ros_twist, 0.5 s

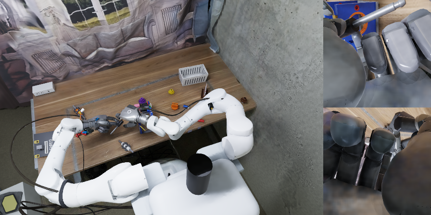R 450 173 178, 33 27 -90, -86 -30 -40, 35, tips -51 -143 233, -48 -187 232, -8 -128 156, 13 -124 144, 20 -139 139. L 454 199 156, -55 -79 -29, 60 -12 -79, 13, tips -49 159 222, -49 181 222, -16 144 139, 0 148 130, 17 150 127. Camera -195 170 1238, 52 -19 -83, -34 -94 0

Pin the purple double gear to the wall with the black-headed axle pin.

right_twist: {linear: {x: 0.010, y: 0.009, z: -0.024}, angular: {x: 0.00, y: -0.02, z: 0.00}}
right_gripper: {position: 0.038}
right_thumb: {thumb_x: 0.000, thumb_y: 0.000, thumb_z: 0.000}
right_index: {index_x: 0.000, index_y: 0.000, index_z: 0.000}
right_middle: {middle_x: 0.000, middle_y: 0.000, middle_z: 0.000}
right_ring: {ring_x: 0.000, ring_y: 0.000, ring_z: 0.000}
right_little: {little_x: 0.000, little_y: 0.000, little_z: 0.000}
left_twist: {linear: {x: 0.000, y: 0.000, z: 0.000}, angular: {x: 0.00, y: 0.00, z: 0.00}}
left_gripper: {position: 0.000}
left_thumb: {thumb_x: 0.000, thumb_y: 0.000, thumb_z: 0.000}
left_index: {index_x: 0.000, index_y: 0.000, index_z: 0.000}
left_middle: {middle_x: 0.000, middle_y: 0.000, middle_z: 0.000}
left_ring: {ring_x: 0.000, ring_y: 0.000, ring_z: 0.000}
left_little: {little_x: 0.000, little_y: 0.000, little_z: 0.000}
